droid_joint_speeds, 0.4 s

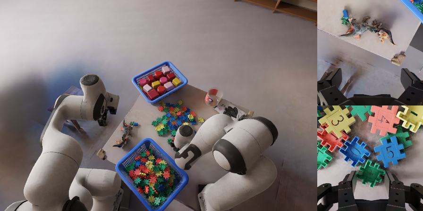R joints 26 6 10 -168 -8 173 26, 256 -107 20, 0 0 -100, -47 -89 0, 41. L joints 0 -41 -1 -153 1 113 46, 333 306 309, 2 2 -100, -100 4 -2, 85. Camera -119 24 1217, 51 1 -86, 4 -100 1

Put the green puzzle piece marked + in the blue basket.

[0.15, -0.84, 0.14, -0.05, 0.15, -0.79, 0.13, 0.99, 0.00, 0.00, 0.00, 0.00, 0.00, 0.00, 0.00, 0.00]
